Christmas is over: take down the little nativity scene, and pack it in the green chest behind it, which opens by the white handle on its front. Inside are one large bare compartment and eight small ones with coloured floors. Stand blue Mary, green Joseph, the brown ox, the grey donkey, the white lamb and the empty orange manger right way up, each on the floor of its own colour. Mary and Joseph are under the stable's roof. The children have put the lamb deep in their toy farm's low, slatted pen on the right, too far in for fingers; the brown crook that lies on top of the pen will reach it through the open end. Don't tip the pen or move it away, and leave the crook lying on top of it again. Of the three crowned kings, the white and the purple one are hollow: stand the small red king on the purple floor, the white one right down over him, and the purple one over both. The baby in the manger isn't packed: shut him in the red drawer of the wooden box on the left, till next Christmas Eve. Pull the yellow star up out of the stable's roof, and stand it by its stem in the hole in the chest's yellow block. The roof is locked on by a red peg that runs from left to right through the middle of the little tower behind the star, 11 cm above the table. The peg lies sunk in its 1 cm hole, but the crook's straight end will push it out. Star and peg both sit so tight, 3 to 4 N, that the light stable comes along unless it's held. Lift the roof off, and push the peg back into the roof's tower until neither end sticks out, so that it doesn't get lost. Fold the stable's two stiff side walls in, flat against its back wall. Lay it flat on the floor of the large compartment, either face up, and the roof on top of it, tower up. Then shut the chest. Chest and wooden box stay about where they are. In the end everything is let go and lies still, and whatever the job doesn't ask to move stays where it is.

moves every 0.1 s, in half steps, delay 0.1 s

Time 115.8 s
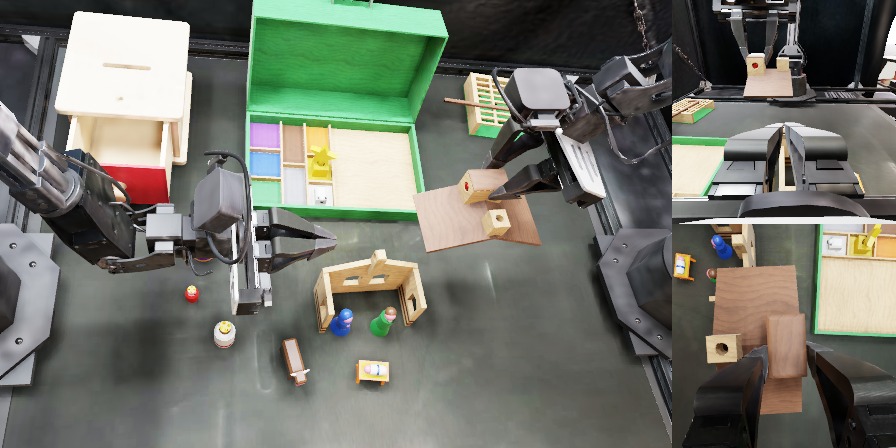C559 R570632338455589491484501599028 L526639318599498511489501599000

R563566540498506498490
R559572536498506496490
R542554524496506496490
R540558522496506496490
R544568522496504496490
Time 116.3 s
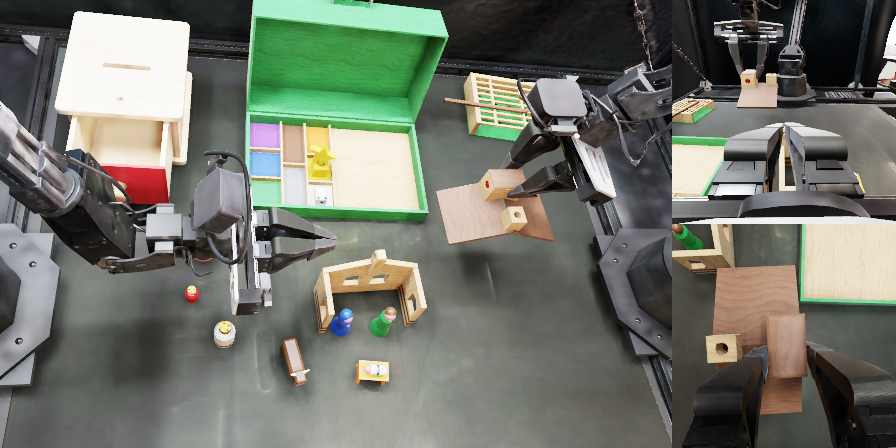C559 R581641345453588493486501599028 L526639318599498511489501599000

R551578531498506496490
R538560524496508496490
R536558519496508498490
R539564516496504496490
R540566520496506496490
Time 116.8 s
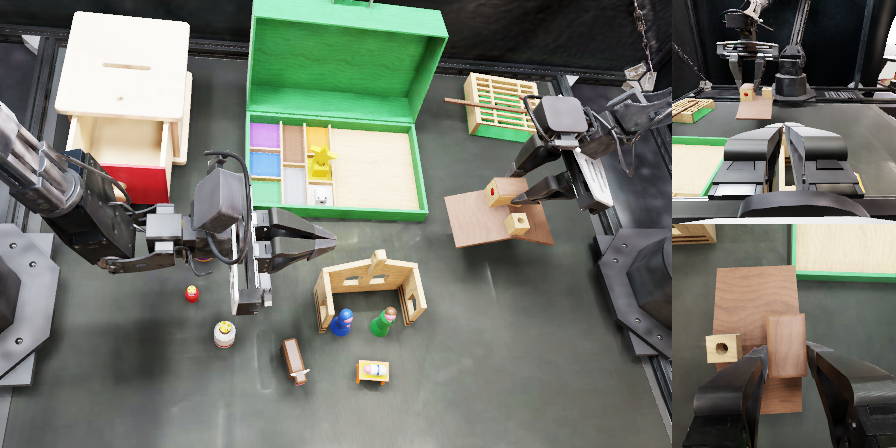C559 R588652349452588494486499599028 L526639318599498511489501599000

R535556515496508496490
R527554509495506493490
R522552502495504493490
R518548500495504493490
R518540500493504493490
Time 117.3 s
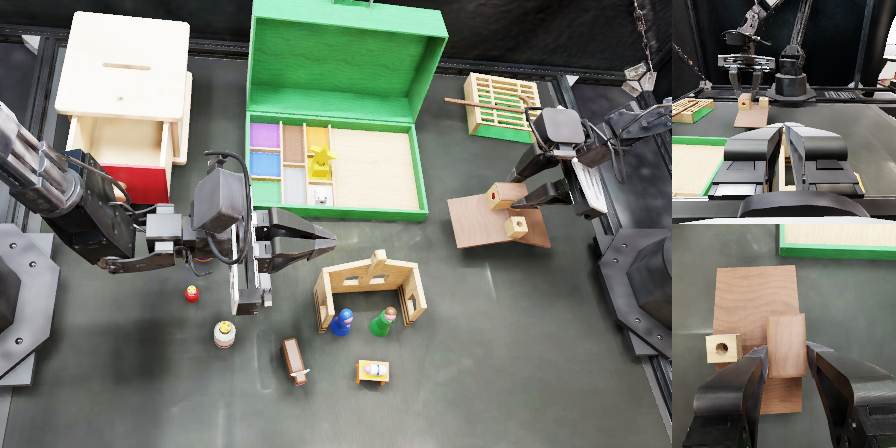C559 R592659353451587496488498599028 L526639318599498511489501599000

R516538497495504493490
R514536495495504493490
R515540493495502493490
R513538493495502493490
R513538493493502493490
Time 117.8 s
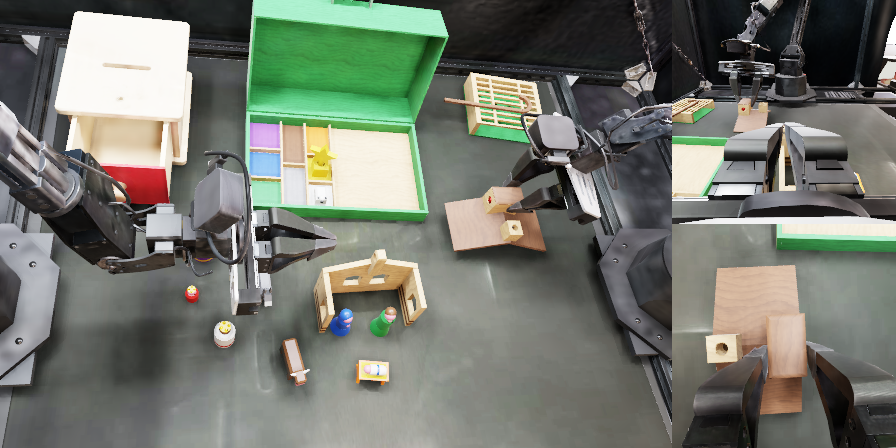C559 R592663353451587496489498599028 L525639318599498511489501599000

R515534491493502493490
R515528493493502493490
R514522495495502493490
R516522496495502493490
R515522493495502493490
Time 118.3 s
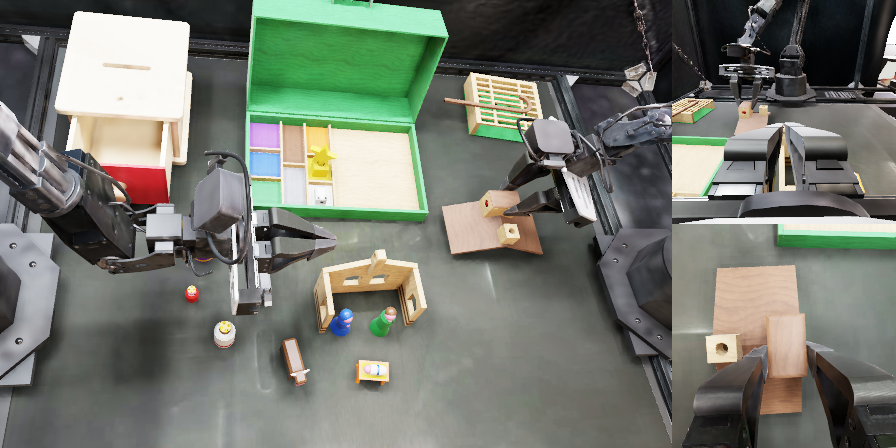C559 R592665353451587496489498599028 L525639318599498511489501599000

R514522495495502493490
R511518495495502493490
R508510497
R504504498
hold
